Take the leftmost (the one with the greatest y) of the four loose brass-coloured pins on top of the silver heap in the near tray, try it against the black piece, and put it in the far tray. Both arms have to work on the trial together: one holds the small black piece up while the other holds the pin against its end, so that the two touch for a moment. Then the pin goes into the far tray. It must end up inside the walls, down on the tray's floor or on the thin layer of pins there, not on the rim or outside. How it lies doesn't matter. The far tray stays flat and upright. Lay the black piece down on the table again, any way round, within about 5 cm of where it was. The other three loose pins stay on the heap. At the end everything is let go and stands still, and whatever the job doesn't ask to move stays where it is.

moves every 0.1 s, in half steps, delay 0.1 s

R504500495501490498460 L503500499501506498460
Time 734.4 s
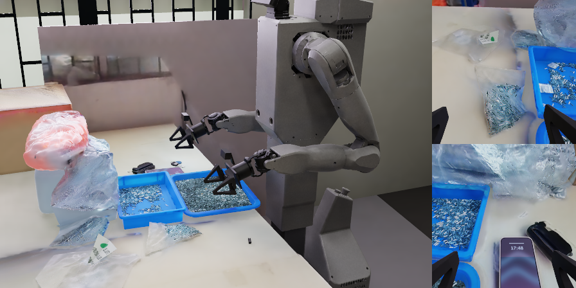C520 R448683748413536467464498593090e599673798 L491679631412532466464499593089e638673692

R505498491504482495460 L508504497502510494460
R508498486507470492460 L514504492504514491460
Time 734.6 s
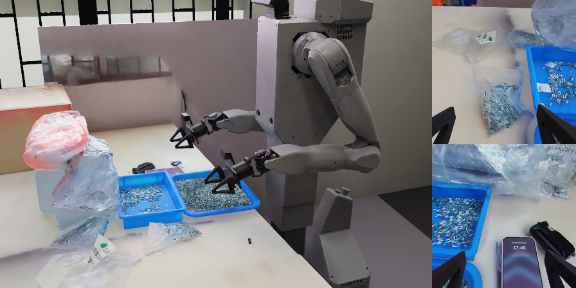C520 R449683747415538464461499592065e599672800 L491680631411533469467499594065e639673691

R508494486507464492460 L515502489502518488472
R506490483507462494475 L516502491502520488488
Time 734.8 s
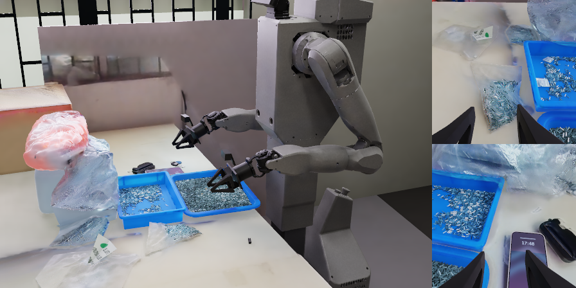C520 R451685745421542455451499587031e596672806 L492680630410536474472499596034e640673686

R506488485510464495491 L517502489501520487500
R507492481511462494500 L517504489502520488500
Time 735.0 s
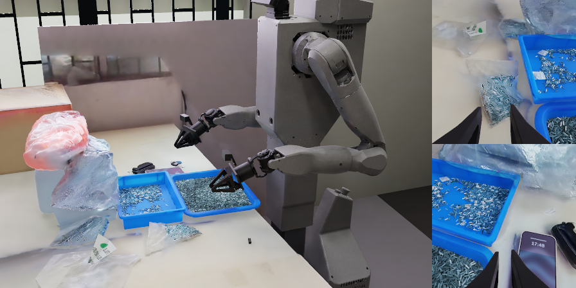C520 R452684743429545446440499580012e591671814 L494680629410540481479499598026e642672680

R507494481510462495500 L516504491502520488500
R509492478510460495500 L518506487501520487500
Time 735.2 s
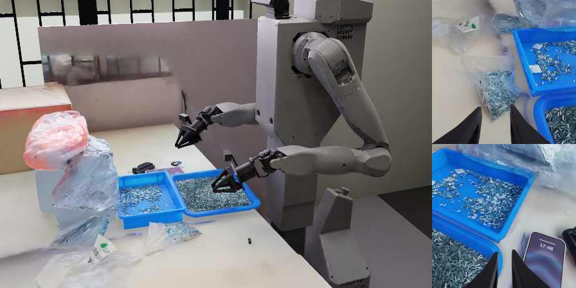C520 R454684741438549439429498571013e584670822 L495680629411544488486499599026e644671674

R510496478512462496500 L517506489501520487500
R508496479512462496500 L518506487499520487500
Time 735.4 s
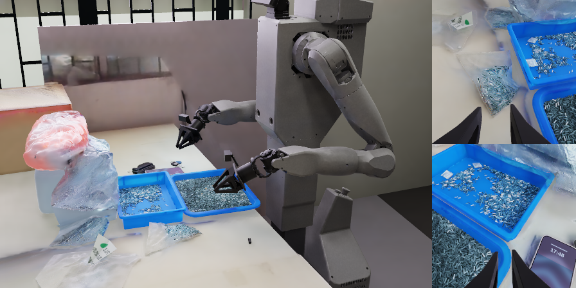C520 R456684738448552432420499560013e577668829 L496680628412547495493499600026e645670667

R505494481511462498500 L518508487499520485500
R508496479513462499500 L518508487499520487500
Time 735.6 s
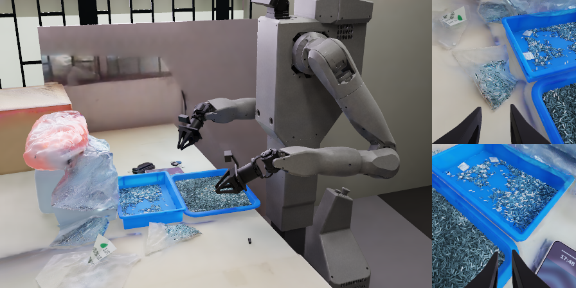C520 R457684736459555428413498549013e570666835 L498680627414551501501499600026e647668660

R506494479513462499500 L518508486499520487500
R506492479513462499500 L518510486499520487500e518462415
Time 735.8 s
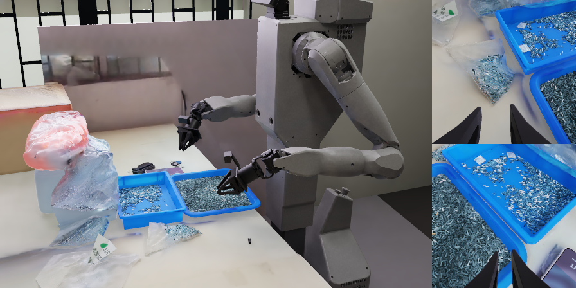C520 R460685733470559425407499536013e561664840 L500681626417555507508499600026e648666653

R503492482513462501500 L520510486499520487500e516458414
R503492482514462503500 L520510486497522486500
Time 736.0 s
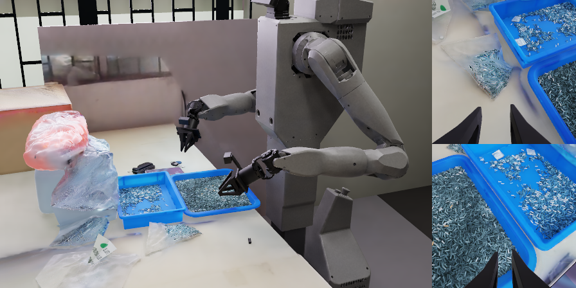C520 R462685730482562424403500523013e553661843 L501681625419558513515498599026e649663645

R503494480513462505500 L520510486497520486500
R502492479513462505500 L520510486496520488500
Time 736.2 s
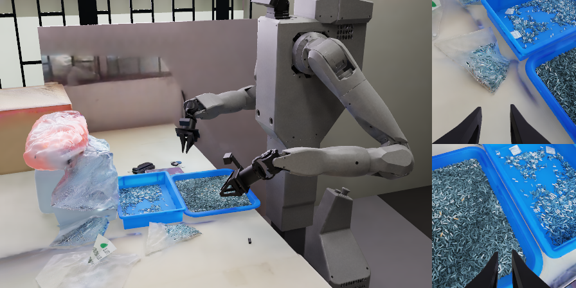C520 R464686728492566425400499509013e544658846 L503682624423561518523499597026e650659638

R499492480513462505500 L520510486496520488500
R497490480512464507500 L520512486494520487500
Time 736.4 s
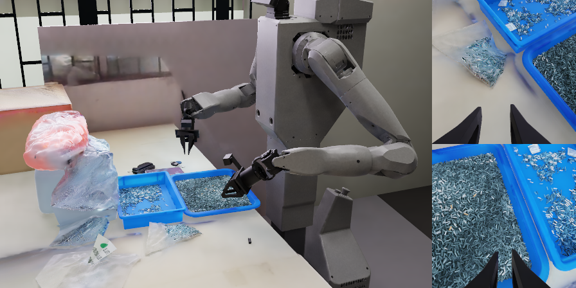C520 R466686726503569428400500495013e536656846 L504682623427565523529499596026e650655631

R495490479510464508500 L520512486494520487500e502448428
R500490477510462506500 L520512486494520489500e501446430
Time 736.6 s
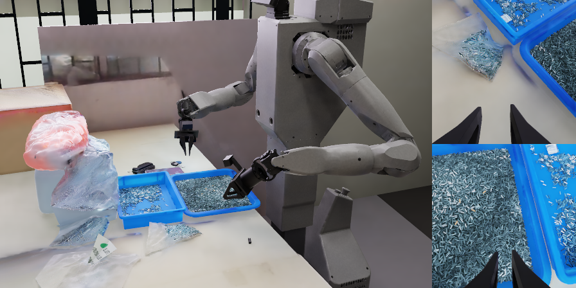C520 R467687723512572432402499482013e528654846 L506683621432568527536499593026e650651625

R500492477512462507500 L520514486494520487500
R499490476512462509500 L521514489496520488500
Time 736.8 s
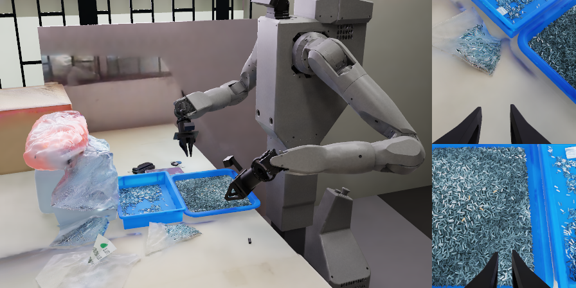C520 R469687721520575437405500469013e521653843 L508684619436571530542500591026e650645618

R497490475509462510500 L519512490495520490500
R497492473508462512500 L520514488494520489500
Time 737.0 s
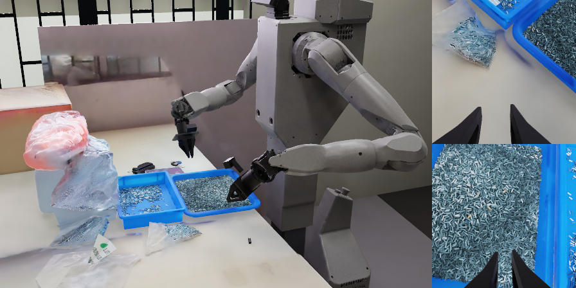C520 R471688719528578443410500456013e515652841 L510685619441574533549499587026e649641613

R500492472506464511500 L520514488492522488500
R505492470507462509500 L516512485491522490500
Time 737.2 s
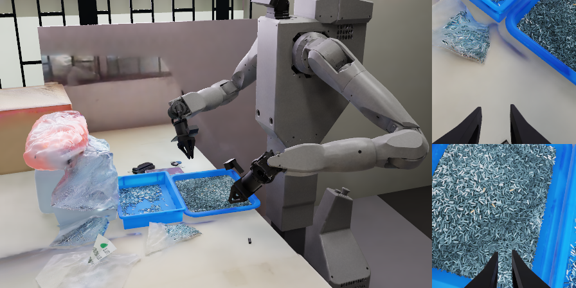C520 R472688718532581450417499444013e510651837 L512686618447576536555498584026e648637608

R504494472507462509500 L516510487491520490500
R503494469506464511500 L516512487491520490500
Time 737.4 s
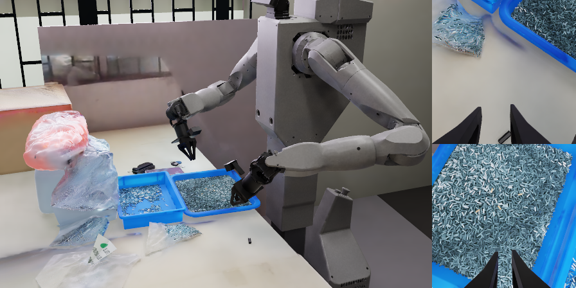C520 R473689715537583458426499433013e505651833 L513687617452579538561499579026e647633604

R503494469504464512500e444482461 L516512487493520491500
R506496472504462512500e443476463 L515512484490520492500
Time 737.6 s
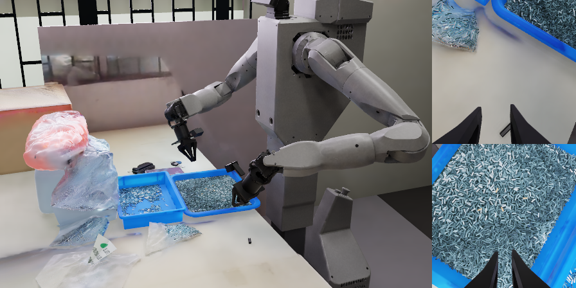C520 R475690713539585465435499424013e501651829 L515688616458582539567499575026e645629600

R503494475506460513500 L515512484490520492500
R497494475505462515500 L515512489490522492500
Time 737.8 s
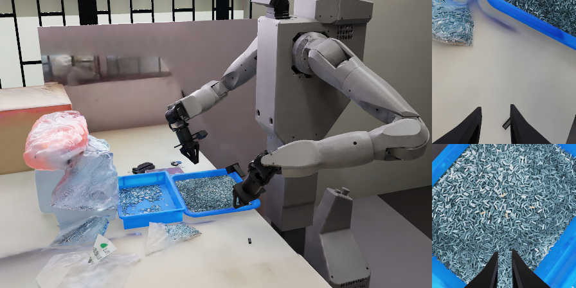C520 R477691711542587473447499415013e496649825 L516689615463584539572499570026e643625597

R500494468501462513500e450476457 L513512488490520492500
R509500471502462511500e448470463 L512510485490520494500
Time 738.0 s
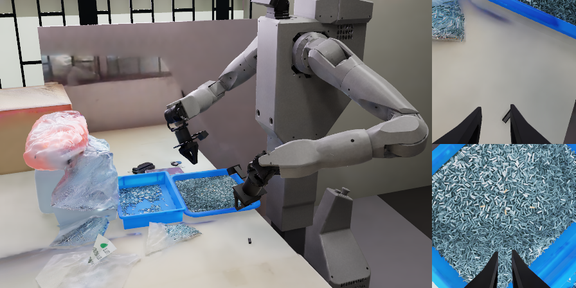C520 R477691709540589480458498409013e492648821 L518691614468586539577499564026e641622594

R505500476504460512500 L512510485490520494500
R494494476502462516500 L511512487490520494500
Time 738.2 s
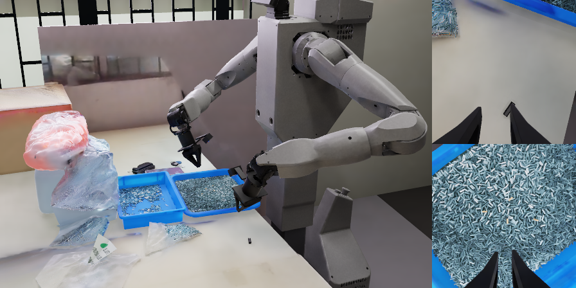C520 R480693707541591487472499404013e488646818 L519692613473588538581499559026e640619591

R498494471499462515500e454468463 L511512489490520494500
R511502476499462513500e452460469 L509510488489520496500
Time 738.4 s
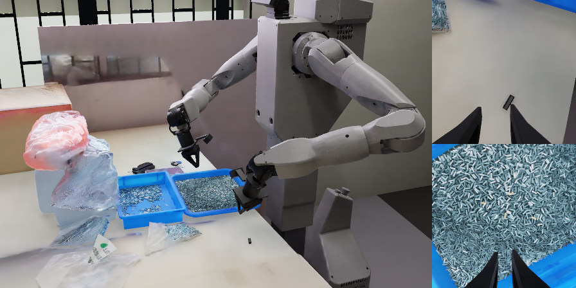C520 R479693705537593493484499401013e485645814 L521693612478590537585499553026e638617589

R505502481501460513500e453460467 L509510488489520496500
R491494477498462516500 L509510488489520496500
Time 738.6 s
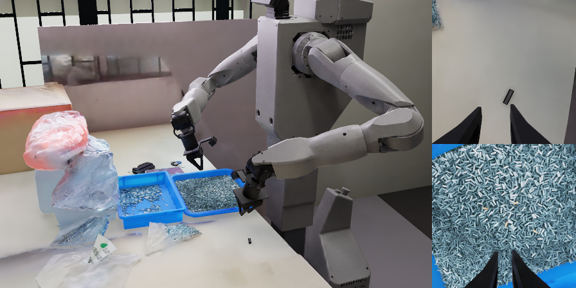C520 R482695704535594500498500400013e481642811 L522695611482592535589499546026e636615588

R494494472496462516500 L506512490489520496500
R505502476495462513500e466468470 L504512489490520498500
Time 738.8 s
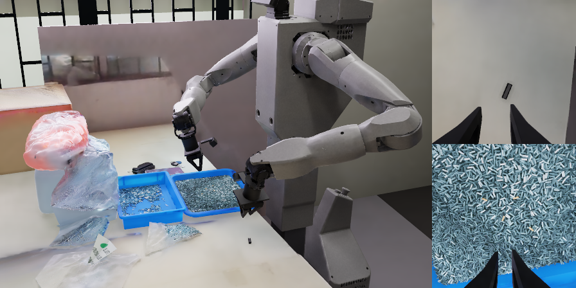C520 R480694702529596502511499401013e478639808 L524696610487594532592499540026e634614587

R513510482498460512500e463460473 L504512491490520498500
R502502484495460513500 L507512492488520498500
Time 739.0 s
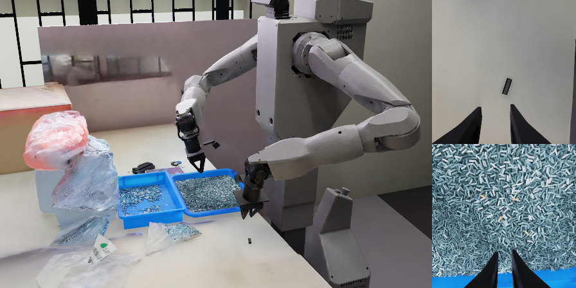C520 R483697701526596506525499403013e476638805 L524697609490595530594500533026e633614586

R489492479492462516500 L507514494488520498500
R498498478492462514500e474470477 L504514495490520498500
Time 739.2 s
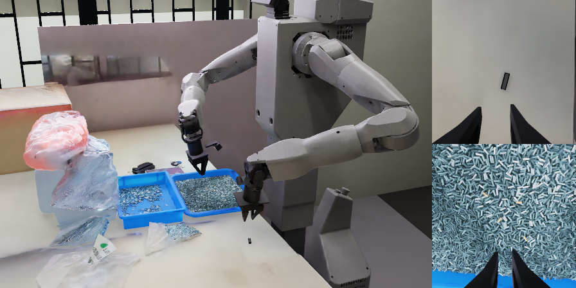C520 R482697699520598508538500408013e473635803 L525699608493596526597500526026e632614586

R510510485494462510500e474468479 L503514497490520498500
R505506487494460510500 L501514496489520500500
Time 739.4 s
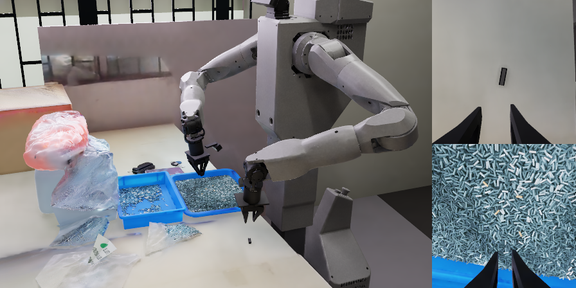C520 R484699698515599508550500413013e471633801 L526700607496597522598500519026e631614586

R492496482491462514500 L503516499489520500500
R499504487491462512500 L504518501490520498500
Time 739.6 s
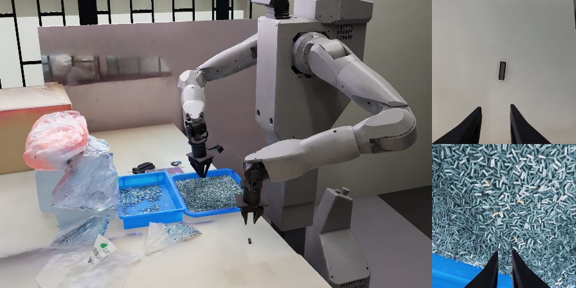C520 R483700697510599508562500421013e470631800 L527701606498598518599500512026e631615586

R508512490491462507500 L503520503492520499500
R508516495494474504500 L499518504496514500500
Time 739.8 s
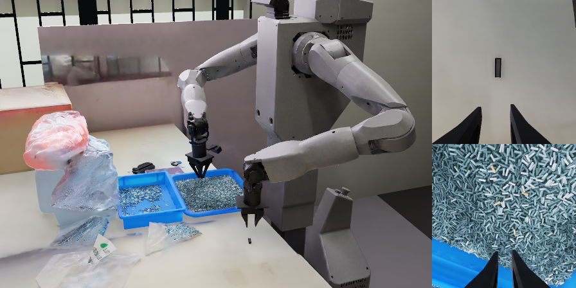C520 R483701695505600505572500430013e470631799 L528703605500599514600499504026e630616586

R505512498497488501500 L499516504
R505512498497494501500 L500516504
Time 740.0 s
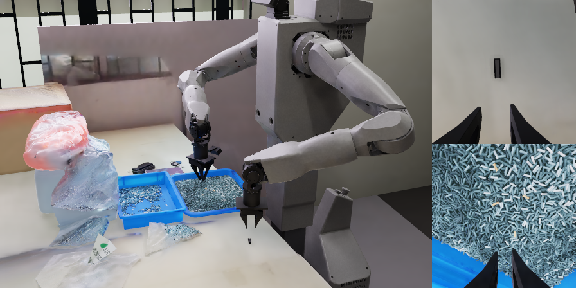C520 R484702695503600504577500436013e470632799 L527704605500599513600500500026e630617586

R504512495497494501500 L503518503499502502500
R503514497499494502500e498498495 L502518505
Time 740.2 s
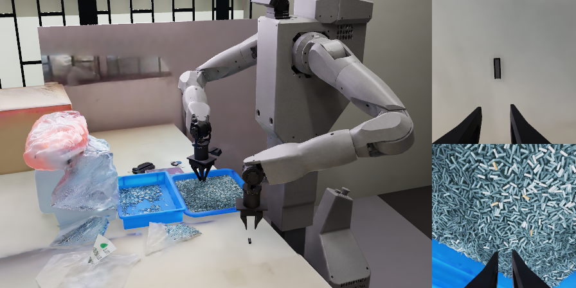C520 R484703694502600503578500438013e470632799 L527705605500599512600500500026e630618587

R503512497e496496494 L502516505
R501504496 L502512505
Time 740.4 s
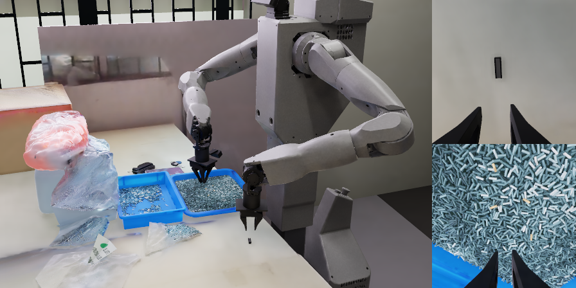C520 R485706695502600504579500439013e471633799 L527706605500599511600501499026e630618587

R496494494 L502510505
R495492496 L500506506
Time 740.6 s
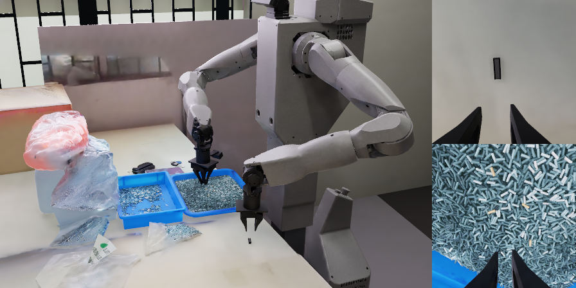C520 R485707695502600504580501439013e470632799 L527707605500599512600500499026e630618587

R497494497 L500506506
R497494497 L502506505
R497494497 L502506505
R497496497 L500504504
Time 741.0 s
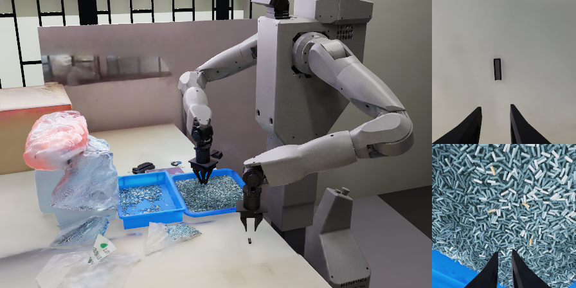C520 R485706695502600504580501439013e470632799 L527707605500599512600501499026e630619587

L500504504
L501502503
